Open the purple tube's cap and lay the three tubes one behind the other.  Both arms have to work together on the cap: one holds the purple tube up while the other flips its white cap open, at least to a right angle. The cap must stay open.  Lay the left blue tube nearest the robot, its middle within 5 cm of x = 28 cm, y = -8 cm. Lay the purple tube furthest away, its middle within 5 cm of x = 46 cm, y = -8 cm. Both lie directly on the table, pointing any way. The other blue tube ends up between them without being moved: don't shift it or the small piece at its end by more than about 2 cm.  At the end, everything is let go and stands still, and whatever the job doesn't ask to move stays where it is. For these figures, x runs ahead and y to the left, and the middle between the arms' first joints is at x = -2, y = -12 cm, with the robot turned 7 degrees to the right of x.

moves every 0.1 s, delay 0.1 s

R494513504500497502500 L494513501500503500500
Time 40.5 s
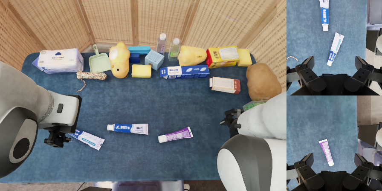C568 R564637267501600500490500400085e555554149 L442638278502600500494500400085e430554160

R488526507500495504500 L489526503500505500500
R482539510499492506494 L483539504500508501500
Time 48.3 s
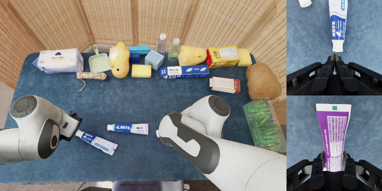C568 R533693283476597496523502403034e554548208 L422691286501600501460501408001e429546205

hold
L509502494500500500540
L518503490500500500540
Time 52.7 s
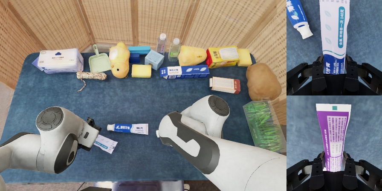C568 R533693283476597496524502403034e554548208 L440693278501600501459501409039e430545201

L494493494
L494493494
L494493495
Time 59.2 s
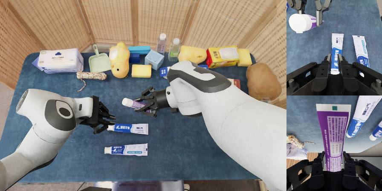C568 R492676308416553497503499400034e552558228 L468674294564577502505498400014e430546206

L502488532502502482490
L503489529502502484491
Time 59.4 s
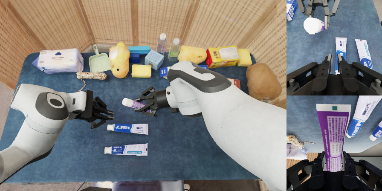C568 R492676308416553497503499400034e552558228 L467673297568573502505498400008e431546209

L504491526502501486500
L504492522502501488500
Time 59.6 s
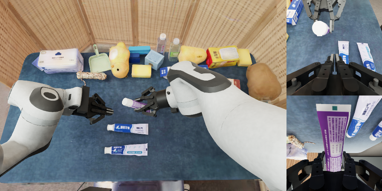C568 R492676308416553497503499400034e552558228 L467671300573569501504498400003e431547212

L508493518503501488500
L511494515503501489490
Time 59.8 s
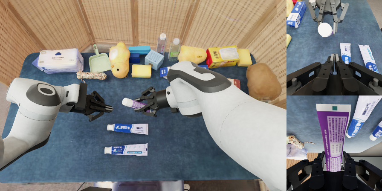C568 R492676309416554497503499400034e552558228 L466670303575566501504497400003e432547215

L513495513503501489497
L514495513503501489498
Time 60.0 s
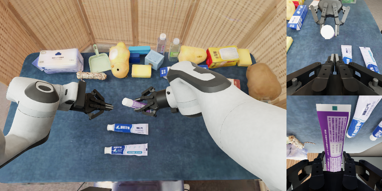C568 R492676309416554497502499400034e552558228 L467669304578562501504497400001e432548218

L513495513503501489499
L512496513503501490499
